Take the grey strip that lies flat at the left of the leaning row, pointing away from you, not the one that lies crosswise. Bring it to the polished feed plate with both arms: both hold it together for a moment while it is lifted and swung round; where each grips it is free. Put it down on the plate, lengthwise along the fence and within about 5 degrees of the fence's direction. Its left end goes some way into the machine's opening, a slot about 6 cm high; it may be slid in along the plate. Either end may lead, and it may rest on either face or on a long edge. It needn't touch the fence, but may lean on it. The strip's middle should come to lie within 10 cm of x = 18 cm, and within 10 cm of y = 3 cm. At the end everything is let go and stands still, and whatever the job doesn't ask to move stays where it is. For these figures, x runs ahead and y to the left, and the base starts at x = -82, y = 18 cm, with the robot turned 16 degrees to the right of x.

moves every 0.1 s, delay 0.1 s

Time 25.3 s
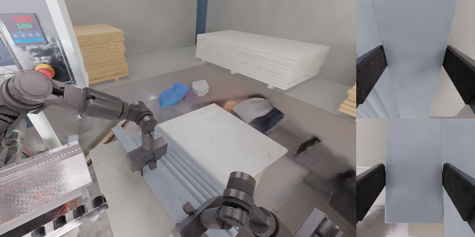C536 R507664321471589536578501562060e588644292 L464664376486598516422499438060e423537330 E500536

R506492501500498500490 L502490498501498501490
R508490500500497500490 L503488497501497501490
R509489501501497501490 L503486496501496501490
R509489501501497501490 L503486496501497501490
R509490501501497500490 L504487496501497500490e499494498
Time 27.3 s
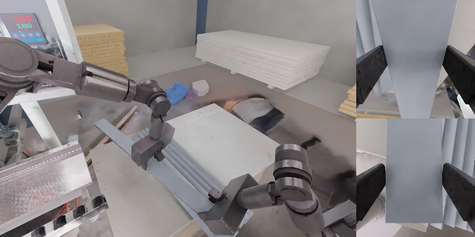C536 R524644322461586532564501577060e601637302 L471640367479596517436499423060e429522323 E500536

R510490500500497501490 L505488495501497501490e501499499
R510490501500497500490 L505488494500497501490
R510491501501496500490 L505488494500496500490
R507493500 L504491496501497500490
R507493500500498501490 L504492496501497501490
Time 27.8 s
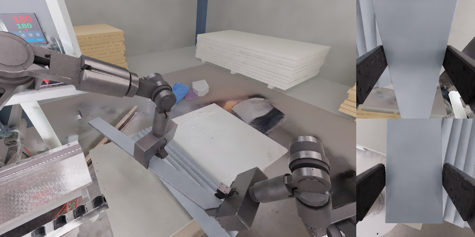C536 R529639323458585530559501581060e604635303 L474634364477596516441499419060e430520322 E500536

R509492501500497501490 L505490494500497501490
R510491500501497500490e502499500 L506488494500496500490e502499499
R510491500501497500490e501499500 L506488494501496501490e501500499
R510491500500497501490 L506489493501497501490
R510491500500497501490 L506489493501496500490
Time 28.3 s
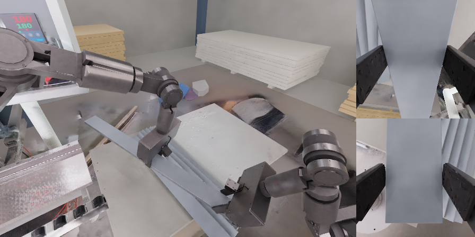C536 R534634323455585528555501584060e606634304 L476628361474595515445499416060e432518320 E500536

R510491500501497501490 L506489494501496500490
R507493500 L504492496
R507494500500498500490 L504492495500497501490
R510493500500497501490e514494504 L506490494500497501490e505502499
R510493500501496501490e516494504 L507490493501496501490e504502499
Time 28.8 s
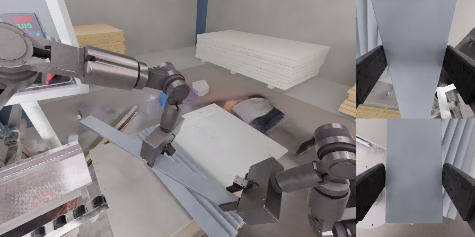C536 R539630323453584526550501587060e608633305 L479623357473595515450499413060e435516318 E500536

R511493501501497500490 L506490493501496501490
R510492500500497501490 L507490492500496501490
R511492500500497501490 L507490493500496500490
R511492500501496500490 L506490493501496500490
R507494500 L504492495501497500490
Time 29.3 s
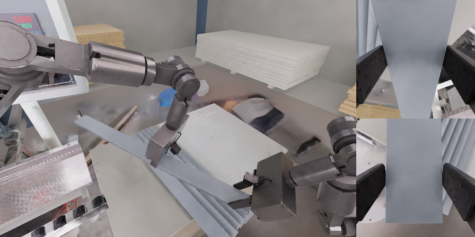C536 R544626323450583524544501590060e614630306 L483618353470595513456499410060e438516317 E500536

R506495505500497501490 L503493497501496501490e502504501
R507494509500495501490 L503491498500495501490e503506502
R508493509500495500490 L503492497500494501490
R507493509500495501490 L503491497501495501490
R507493510501495501490 L503491498501494500490
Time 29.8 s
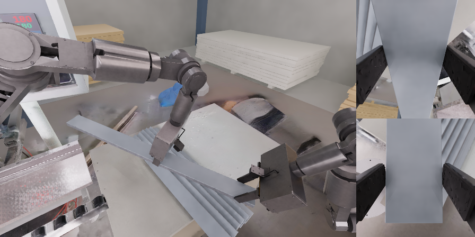C536 R548623326447583520537501593060e619628307 L484614352468594512463499407060e441516316 E500536

R508493510501495501490 L503491498500494500490
R505495506500497500490 L502493499500496501490
R503497508500497500490 L501496499500496501490
R503497512500495501490 L500496500500495500490e500507504
R503497513500494500490 L500495500501494500490e498507505
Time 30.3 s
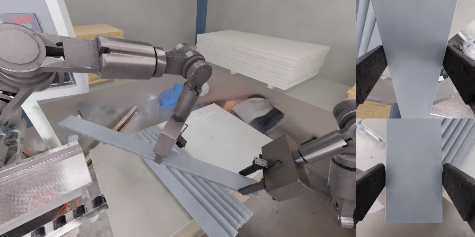C536 R551620331445582516529501596060e623625309 L485610351466594509471499404060e443516314 E500536

R503497513500495500490 L500496500500494500490
R503496512500495500490 L500496500500495500490
R503496512500495500490 L500496500500494500490
R502498508500497501490e494500502 L500497500500496500490
R500499507500497500490e492501501 L499499500500497500490
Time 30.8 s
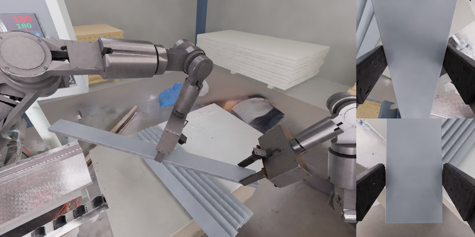C536 R553619338443582511520501598060e625623310 L486608351465594506480499402060e444519316 E500536

R498499509500497500490 L498499501500497500490
R498499509500497500490 L497499501500496501490
R499500508500497500490 L497499501500496500490
R499499508500497500490 L498499500501497500490e496504504
R499499507e492499503 L498499500501497500490
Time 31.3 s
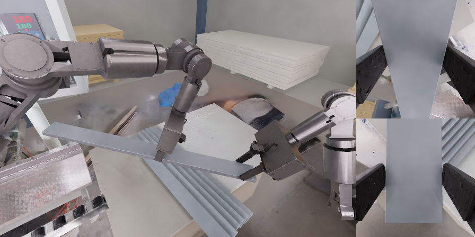C536 R552619342443582508514501599060e623622312 L484608352465593504486499401060e444520316 E500536

R499499506500498500490e491500502
R498500505 L499499501500498500490
R499500505500498500490 L499499501
R499499504 L499499500500498500490
R499499504 L499499501
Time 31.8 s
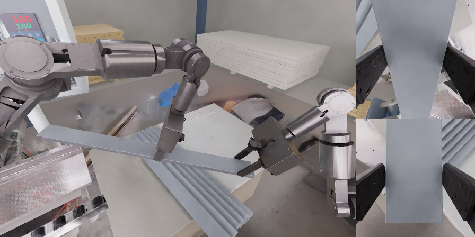C536 R552618345443582506510500600060e621621313 L484608352464593503490500400060e443521317 E500536

R499499504499499500490 L499499501500499500490
R500500503 L499499500
R500500503500499500490e493501501 L499500500500499500490
R499500503e491501501 Le498506503
R499500502 L500499500500499500490e498506504
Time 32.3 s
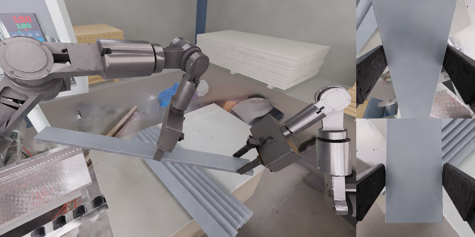C536 R552618347443582504507500600060e619620314 L483608352465593503493500400060e443521317 E500536

hold
R499495502500499500490 L499496500
R499492503 L498492501500498500490
R499494502 L499494501
hold
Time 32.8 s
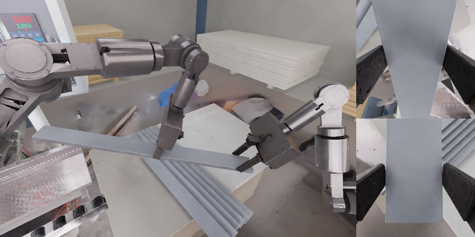C536 R551616348443582504506500600060e618619315 L483606352464593502494500400060e442522318 E500536

hold
hold
B502500506
B503501512
B503501517
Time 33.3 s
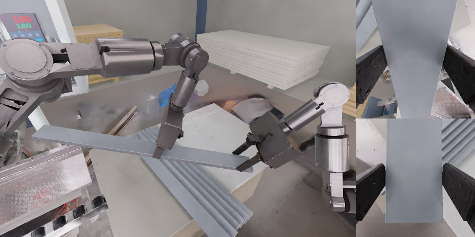C536 R551616348443582503506500600060e618618316 L483606352464593502494500400060e442522318 E500536

B504502519
B504502520
B504502521
B504502521
B504502521
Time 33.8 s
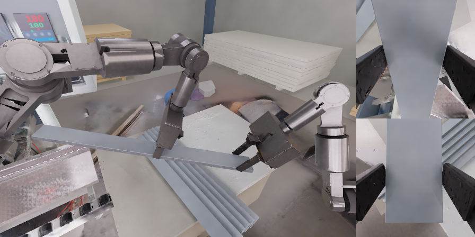C536 R551616348443582503506500600060e618618316 L483606352464593502494500400060e442522318 E500536

B504502521
B504502521
B504502521
B504502521
B504502521
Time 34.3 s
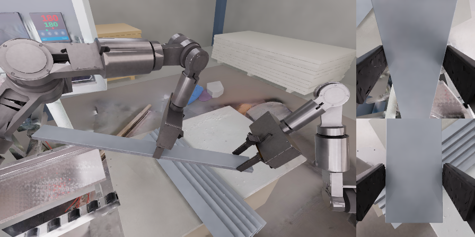C536 R551616348443582503506500600060e618618316 L483606352464593502494500400060e442522318 E500536

B503502521
B503502521
B503502521
B504502520
B504502521
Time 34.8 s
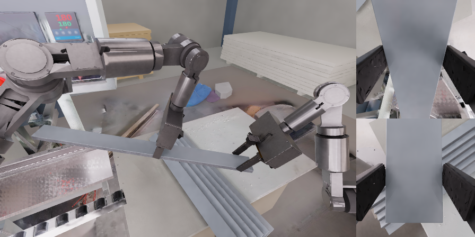C536 R551616348443582503506500600060e618618316 L483606352464593502494500400060e442522318 E500536

B504503521
B504503521
B503503521
B503503521
B503503521
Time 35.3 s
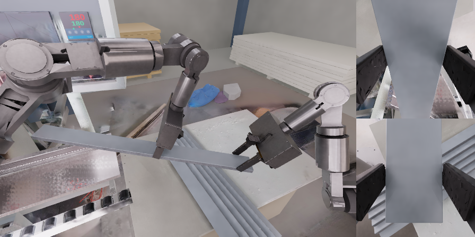C536 R551616348443582503506500600060e618618316 L483606352464593502494500400060e442522318 E500536

B503503521
B503503521
B503503520
B503503520
B503503521
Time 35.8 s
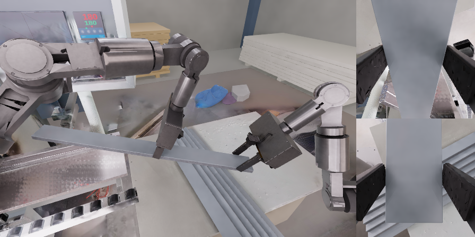C536 R551616348443582503506500600060e618618316 L483606352464593502494500400060e442522318 E500536

B503504521
B503504521
B504504521
B503503515
B502502509
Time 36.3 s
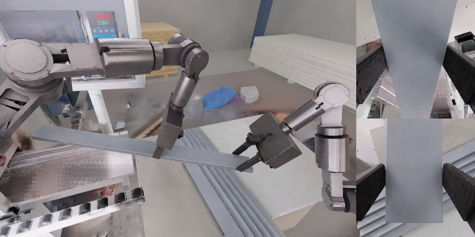C536 R551616348443582503506500600060e618618315 L483606352464593502494500400060e442522318 E500536

hold
hold
hold
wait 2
R500500506500497500490 L499500501500498499490
R500499512500495499490 L499501502500496499490
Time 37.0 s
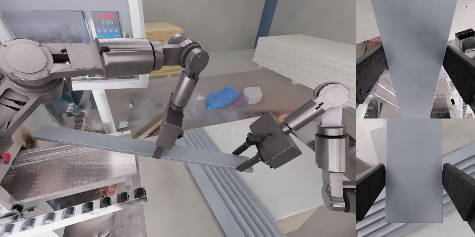C536 R551616349443582503505500600060e618618316 L483606352464593502495500400060e442522318 E500536

R501498513500496499490 L500502503500496499490
R501498513500496499490 L500501503500497499490
R501499513500495499490 L500501503499497499490
R501498514500495499490 L500502503499497498490
R501498514500495499490e490490508 L499502503500497498490
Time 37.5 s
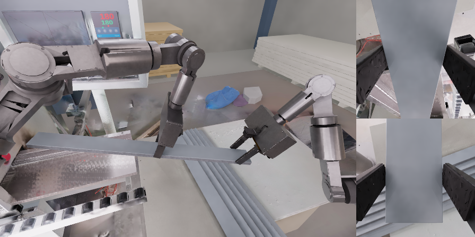C536 R551616356444583498497501600060e618612320 L483606354467594498503499400060e441523319 E500536

R499499513500496498490e487490508 L498502504500497499490
R496499512500496498490 L497504503500497498490
R496499512500496498490 L497505503500497498490
R496499513500496497490 L497504504500497498490
R496499513500496497490 L497504504500497498490
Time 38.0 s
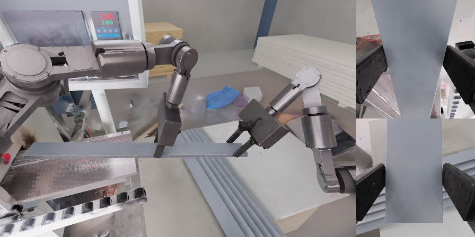C536 R550615363447585493488501599060e613607324 L482608355470595496512500401060e438524321 E500536

R496498513501496498490e472493506 L497505504500498498490
R495499512500496498490 L497505504500497498490
R498500507 L498502502
R496500506500498499490 L496504502500499498490
R493502509501497498490 L495507503500498497490
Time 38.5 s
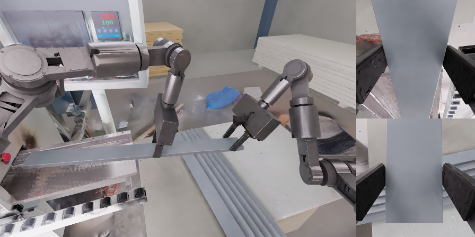C536 R548614369451587491482500598060e599602327 L480610357474596495518500402060e434525322 E500536

R491503511500497498490 L494508504500498498490
R491501510500496498490 L494507503500497498490
R492502509500497498490 L493507503500498498490
R492500510500496498490 L494506504500498498490e491482504
R494500507500497498490e505486500 L497504502e496483501
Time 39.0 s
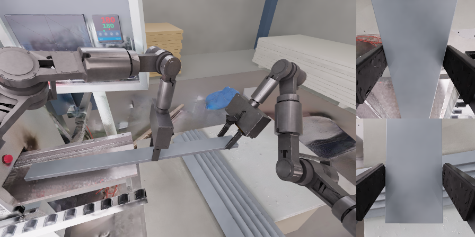C536 R545619375455589489477500597060e582599326 L477618359478597494523500403060e429527325 E500536

R498500502e515495501 L499501500
R503504500 L501504500
R501503499 L500503500500501499522
L500500500500501499522
L499499500500501500515
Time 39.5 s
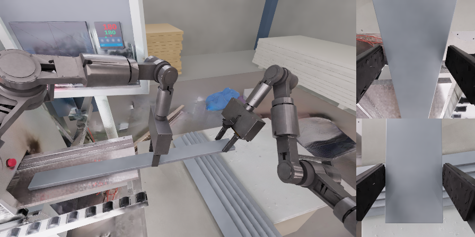C536 R544624376457589488475501597060e584600326 L477623359479598494526499403074e428528326 E500536

hold
hold
hold
R497499500 L500494500
R494499500 L500488500
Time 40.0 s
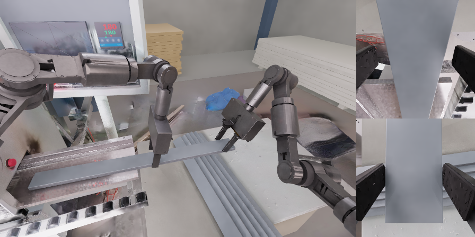C536 R544624376457589488475501597060e583600326 L477623359480598494525500403081e427527326 E500536

R493499500 L500485500e504486493
R493499499 L500485500e505485492
R493499499 L499485501
R490499499500499499490 L500486500
R487499499 L500486499
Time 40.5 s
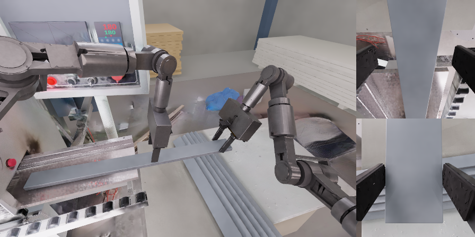C536 R540624375457589488475501597060e581600325 L477615360480598495525500403081e428522323 E500536

R486499499 L499485498
R487500499501498500490 L500485498
R487500499 L500486498e503487492
R486499499e477496495 L499486498e503486492
R486499499e476495494 L499485499
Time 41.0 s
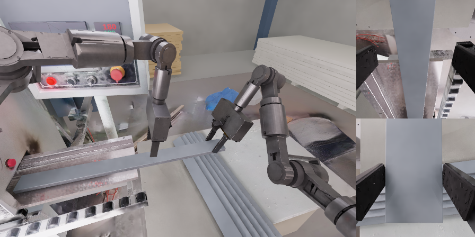C536 R533624375458590488474501597060e575599324 L476608359480598495525500403081e428517321 E500536

R490500499 L500490499
R490500499 L500491498
R488499499 L500488497
R486499499499499500490 L500486496
R486500499 L499487496e501483494
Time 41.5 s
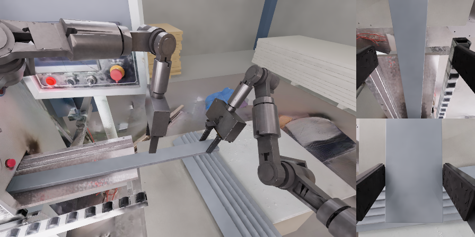C536 R527624374458590487474501596060e567598322 L476602358480598495525500403081e429514319 E500536

R486499498 L499486497e502485492
R486499499501499500490 L500486497
R485499499 L500486496
R490499499 L500491498
R491499499e499496500 L500492498
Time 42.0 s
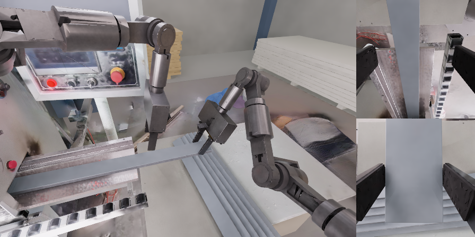C536 R520626374458590488473501596060e562596320 L476597356480598495525500403081e429509316 E500536

R487500499499498500490e501492500 L500490496e501485496
R486499499 L500488496
R486498499 L500487497
R486500499 L500489497
R486499499 L500489496
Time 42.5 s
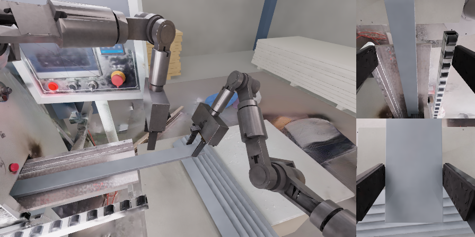C536 R513629374458590486472501596060e560596319 L476595354480598495525500403081e429507315 E500536

R487499499 L500489496
R490499499500498500490e498496499 L500492497e503488494
R491498499e501494500 L500493499
R491500499 L500494499
R491500500 L500496499
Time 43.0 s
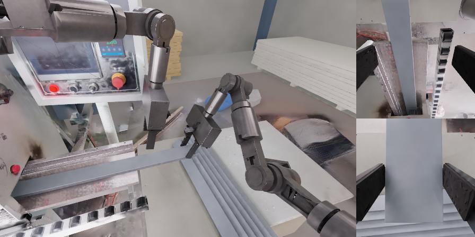C536 R507630373457589487471501596060e556596318 L476593353480598495525500403081e429504313 E500536

R492499500e500491500 L500496499
R492498499 L501495499
R493500499 L501497499
R494499499 L500497499e503493496
R494499499 L500497499e503488497
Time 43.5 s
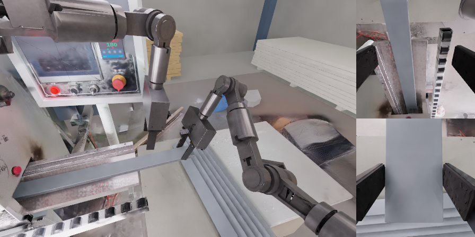C536 R503632373457589486471500596060e554595317 L476593352480598495525500403081e429503312 E500536

R495500500 L500497500
R495499500e503497502 L500496499
R496499500e501500501 L500498499
R498499500
R497500499
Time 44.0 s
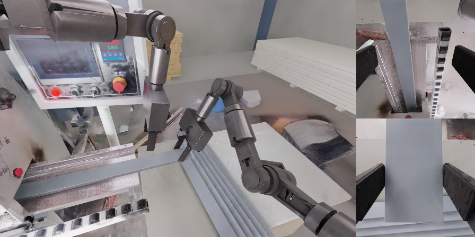C536 R500634373457589486470501595060e553595316 L476593352480598495525500403081e430503312 E500536

R497500500
R497500500
R497499500
R498499500500499500490e503495501 Le503492498
R498500500e504496502 Le503492497
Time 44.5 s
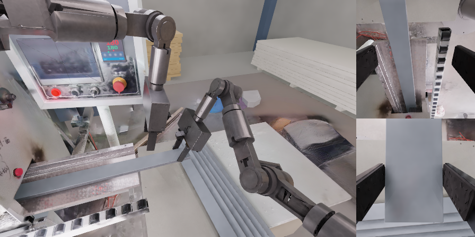C536 R499635372457589486470501595060e552595316 L476594352480598495525500403081e430503312 E500536

R498499500 L500498500
R498499500
R497499499
R497500499
R498500500
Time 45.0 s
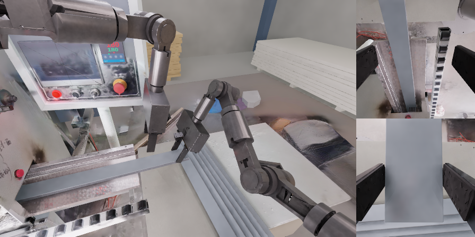C536 R497636372457589486470501595060e552595316 L476595352480598495525500403081e431502311 E500536

R498500500
R498499500
Re501494500 Le502494499
Re502495501 Le502494499
hold
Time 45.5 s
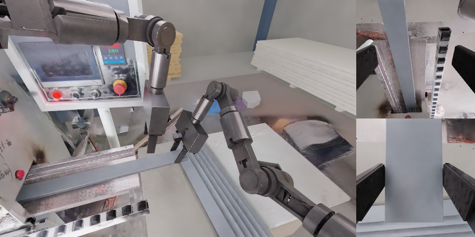C536 R496637372457589486470501595060e552595315 L476596352480598495525500403081e431503311 E500536

hold
hold
R500502501500499499523
R501501501500499499523
R502494501500500499515
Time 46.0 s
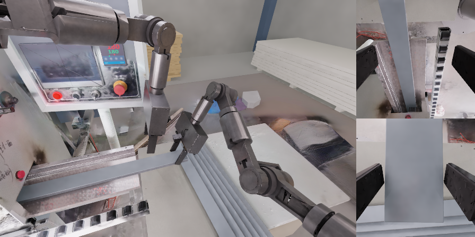C536 R496638372458589485469501595074e552595315 L476596352480598495525500403081e431502311 E500536

R503488502
R503485502 L500498500
R503487501
R504485501e505489503
R502491501e508488504 L500503500e501491504
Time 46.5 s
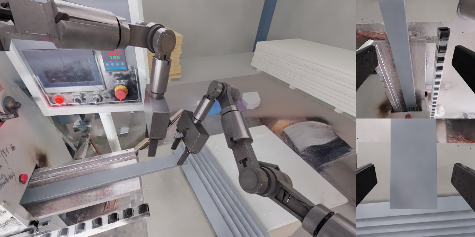C535 R498637373458590486469501595082e551595315 L477600352480598495525500403081e431504312 E500536

R505491501 L500502500
R509491501 L500505500
R509490500e506497503 L500505500
R509489500e505500502 L500502500
R510490500 L500503500
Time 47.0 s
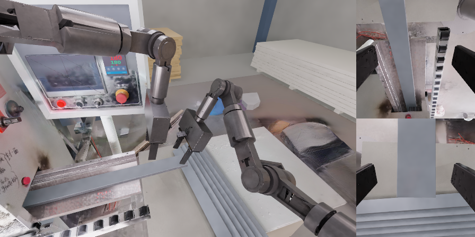C535 R501635373458590486469501595082e553595316 L477604352480598495525500403081e432504312 E500536

R510490500 L500503500
R509490500e506497503 L500502500
R505494500
R502499501
hold
